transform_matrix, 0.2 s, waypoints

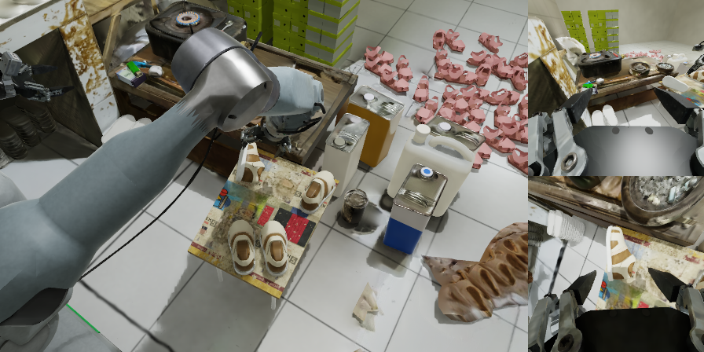R 608 -143 110, 7 40 -91, 51 -80 -31, 91. L 418 335 276, 93 -24 -28, -26 -97 -2, 101. Camera 5 -572 927, 52 35 -78, 56 -83 0
right matrix: 0.856 0.512 0.069 0.608 0.445 -0.799 0.403 -0.143 0.261 -0.315 -0.913 0.110; gripper: 0.091
left matrix: 0.269 -0.259 0.928 0.418 -0.093 -0.966 -0.243 0.335 0.959 -0.021 -0.284 0.276; gripper: 0.101

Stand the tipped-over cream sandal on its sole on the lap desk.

right matrix: 0.880 0.469 0.077 0.604 0.404 -0.824 0.398 -0.128 0.250 -0.320 -0.914 0.065
